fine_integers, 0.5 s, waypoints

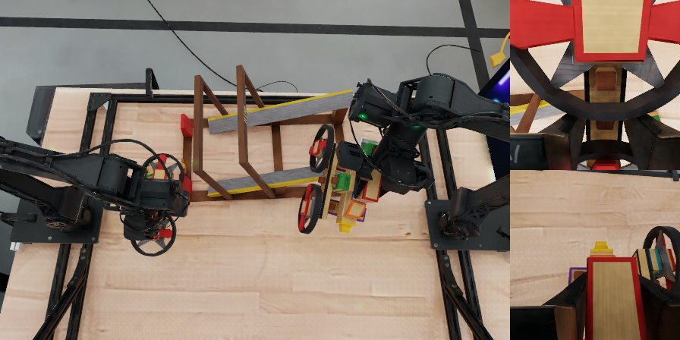R -8 -191 271, -47 28 -84, 14 96 25, 31. L 12 241 122, 17 -15 -97, 11 98 -14, 31. Camera -289 24 1029, 40 0 -92, 2 -100 1
-753,-19089,27050,-986,-26076,-3774,3097,1154,24084,12205,1393,29523,-2182,3071

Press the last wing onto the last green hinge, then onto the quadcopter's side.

-751,-19079,27070,-993,-26075,-3780,1200,8418,28929,12280,-3277,29276,-2134,1230
